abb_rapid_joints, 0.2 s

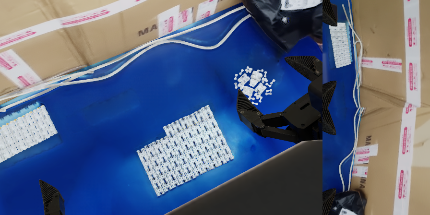R joints 58 -11 -2 -143 -6 24 2, 272 -218 196, 81 14 -57, 17 -99 0, 95. L joints 59 7 5 -144 5 26 -5, 271 230 196, 81 -10 -57, -12 -99 0, 95. Camera 154 16 963, 16 -8 -98, -42 -91 0
T_ROB_R: MoveAbsJ [57.7,-10.7,-2.1,-142.7,-6.3,24.4,2.5], vmax, fine, tool0;
T_ROB_R: g_MoveTo 94.6;
T_ROB_L: MoveAbsJ [58.9,7.2,5.3,-144.4,5.0,25.6,-4.6], vmax, fine, tool0;
T_ROB_L: g_MoveTo 94.6;

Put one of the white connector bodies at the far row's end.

T_ROB_R: MoveAbsJ [55.6,-13.9,-3.3,-144.9,-6.0,32.3,4.5], vmax, fine, tool0;
T_ROB_R: g_MoveTo 54.9;
